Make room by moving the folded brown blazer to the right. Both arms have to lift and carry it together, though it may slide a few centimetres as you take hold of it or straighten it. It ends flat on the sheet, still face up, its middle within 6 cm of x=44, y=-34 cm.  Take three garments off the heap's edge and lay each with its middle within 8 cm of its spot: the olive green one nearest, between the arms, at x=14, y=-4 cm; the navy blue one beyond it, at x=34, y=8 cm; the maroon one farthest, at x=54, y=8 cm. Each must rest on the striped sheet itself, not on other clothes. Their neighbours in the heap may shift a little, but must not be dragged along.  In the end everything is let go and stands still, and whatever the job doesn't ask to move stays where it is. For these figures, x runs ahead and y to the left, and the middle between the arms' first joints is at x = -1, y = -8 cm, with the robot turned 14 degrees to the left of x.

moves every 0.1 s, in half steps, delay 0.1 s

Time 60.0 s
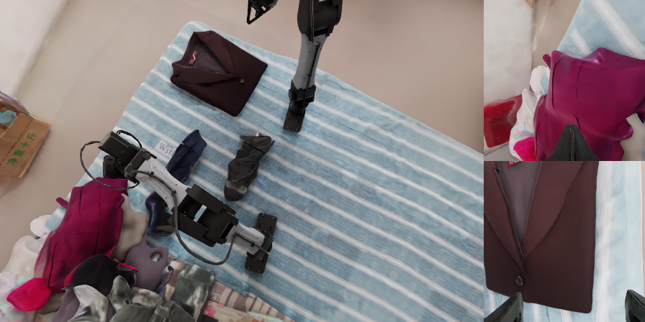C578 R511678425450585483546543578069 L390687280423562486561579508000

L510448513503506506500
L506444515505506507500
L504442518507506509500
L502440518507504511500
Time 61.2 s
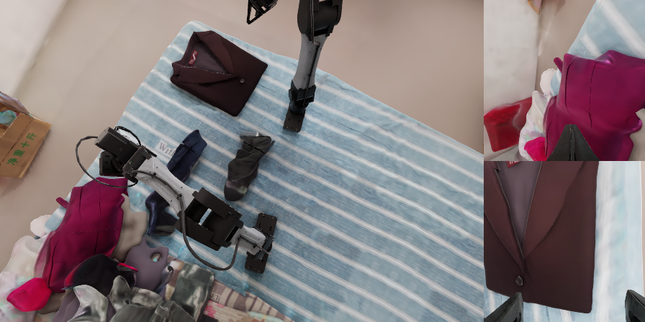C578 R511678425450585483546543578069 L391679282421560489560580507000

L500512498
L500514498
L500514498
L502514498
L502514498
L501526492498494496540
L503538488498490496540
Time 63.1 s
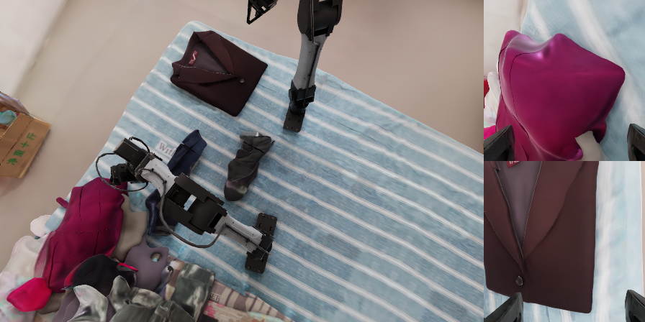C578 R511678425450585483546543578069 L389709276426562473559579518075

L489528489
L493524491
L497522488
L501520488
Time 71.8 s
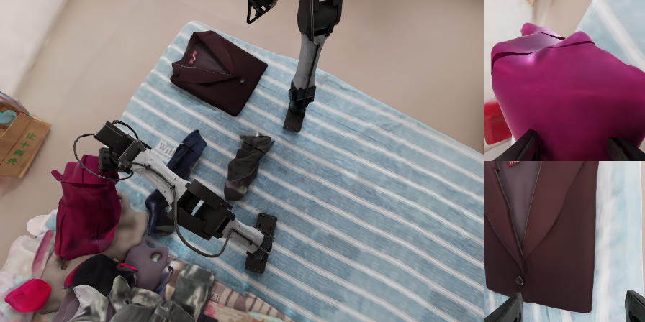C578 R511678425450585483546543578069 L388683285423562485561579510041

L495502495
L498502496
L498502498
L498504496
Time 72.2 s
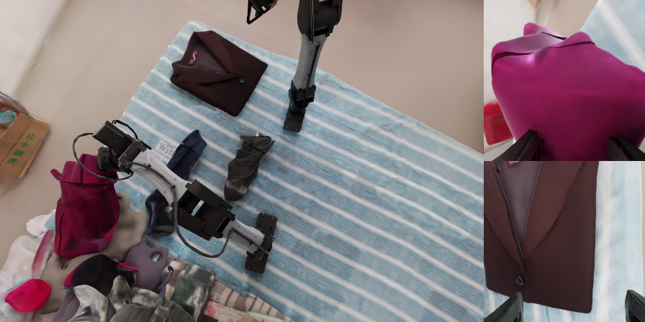C578 R511678425450585483546543578069 L388682285422561485560579510041

L500504496
L500504496
L500504496
L502506496
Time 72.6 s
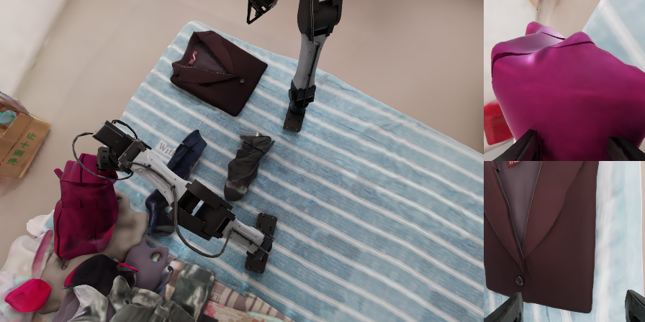C578 R511678425450585483546543578069 L388682285422561485560580511041

L502506496
L502506496
L502506496
L502506496
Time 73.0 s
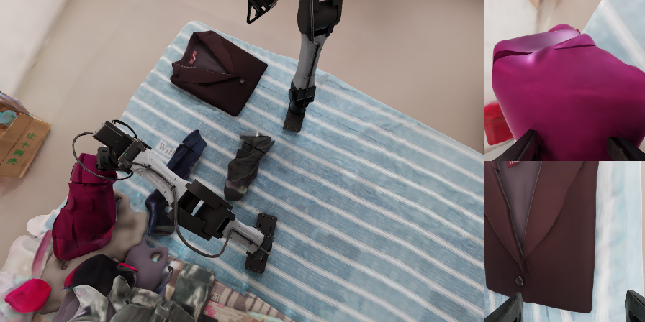C578 R511678425450585483546543578069 L388682285422560485560580510041

L502506496
L502506496
L507506507500502498490
L512504519500506498490
L530502549500514496490
L544500577500522496490
L569498619499534494490
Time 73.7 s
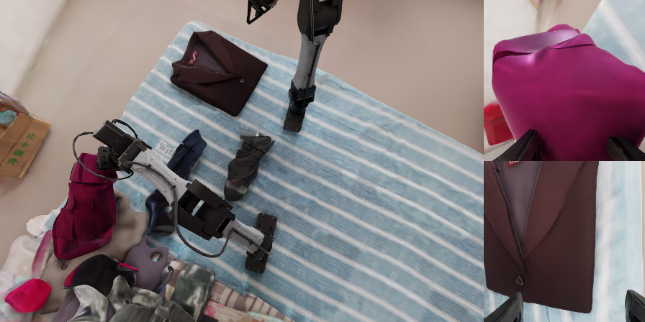C578 R511678425450585483546543578069 L388682287422560486560580510041

L585494651499544494490
L594500660501546492490
L593504656503544492490
L589520640503534488490
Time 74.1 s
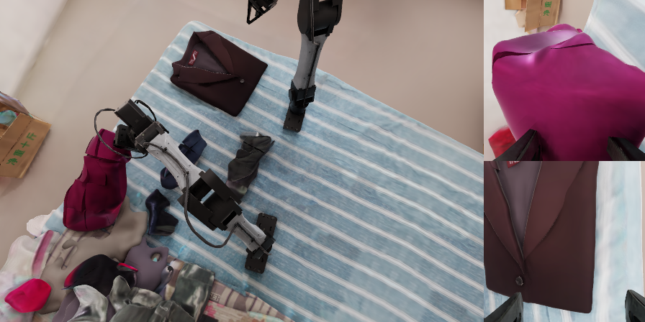C578 R511678425450585483546543578069 L401681307421561499561579498041

L590542624500526484490
L590568614498518480490
L597586603495514478490
L591592588495512478490
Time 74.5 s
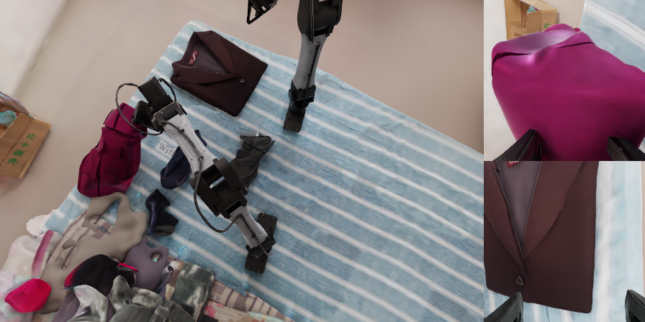C578 R511678425450585483546543578069 L414683327424564511563577490041

L585590572496510480490
L571586554495506478490
L559584541495502478490
L552588530495500476490
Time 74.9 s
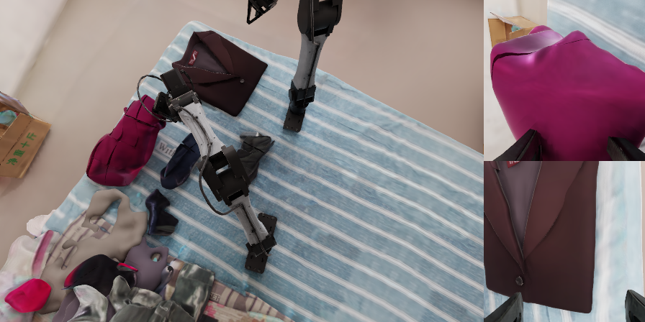C578 R511678425450585483546543578069 L425691338428568513567573486041

L553596520495500472490
L556606515492502471490
L558610513492504469490
L556602509492504471490
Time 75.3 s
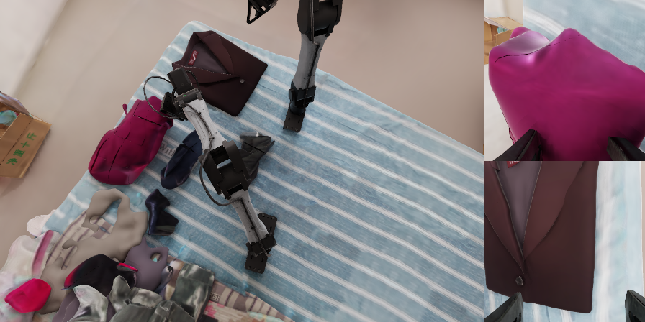C578 R511678425450585483546543578069 L430700341433573512572568486041

L549590508493504473490
L541568505495504478490
L535556506496504482490
L535552504494504483490
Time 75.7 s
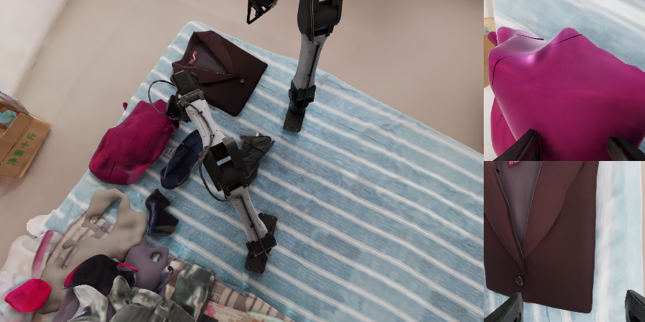C578 R511678425450585483546543578069 L432707342436576511575565486040

L535550504494504483490
L535550504494504483490
L534552502494506483490
L532550500492506485490
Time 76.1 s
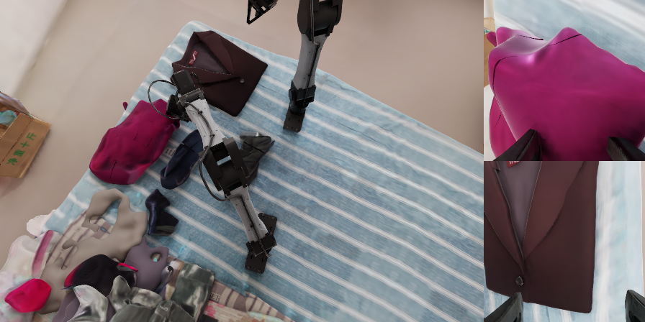C578 R511678425450585483546543578069 L433707342437577511576564487040

L524536497495504489490
L516524496495502493490
L509514495497502494490
L505512495
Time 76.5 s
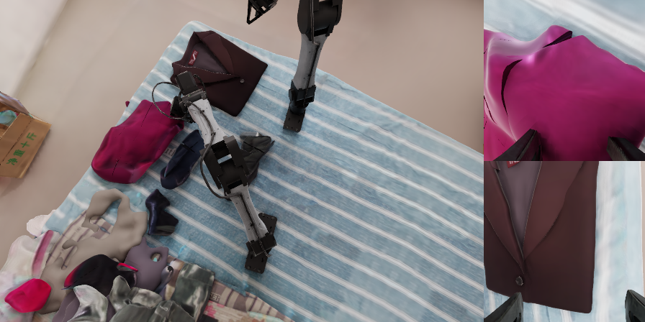C578 R511678425450585483546543578069 L436711343440580510578560484040

L503510496
L503510496
L503508496
L502508496
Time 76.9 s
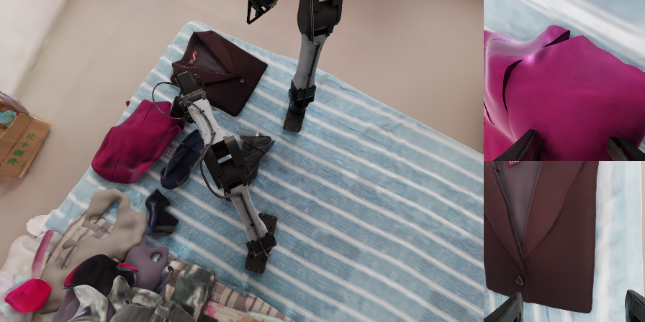C578 R511678425450585483546543578069 L436712343441580511579560484040

L502508496
L502506496
L500506496
L500504496
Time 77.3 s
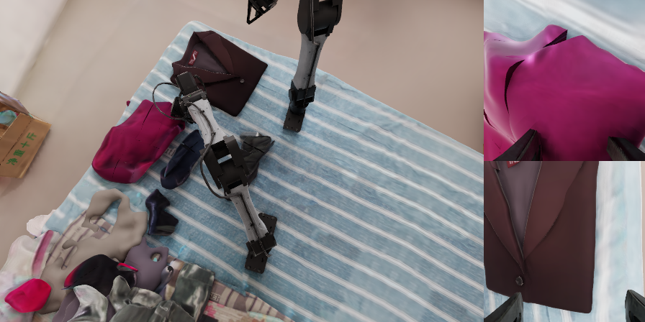C578 R511678425450585483546543578069 L437712343442581511579559483040

hold
hold
hold
L500500498500498500530
L500500498500498500530
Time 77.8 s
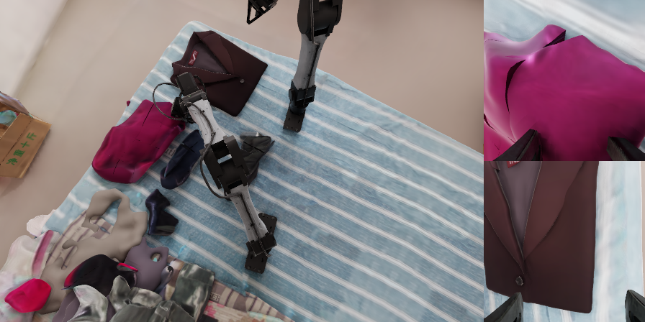C578 R511678425450585483546543578069 L437713343442581511579559483041

L498500496498498500527
L492494499
L490490501
L488486503503498506500
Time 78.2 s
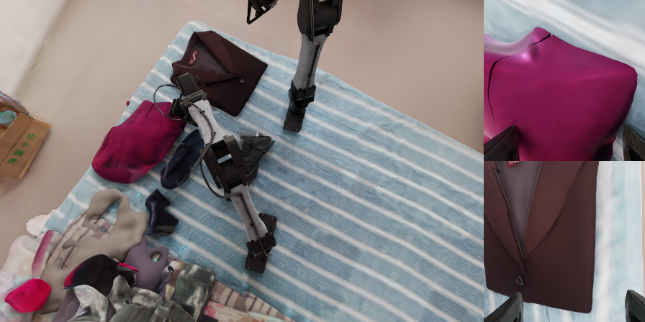C578 R511678425450585483546543578069 L438715342445583510581556482069

L489482505503498508500
L495472505503498508500
L502464504503500506500
L518440500
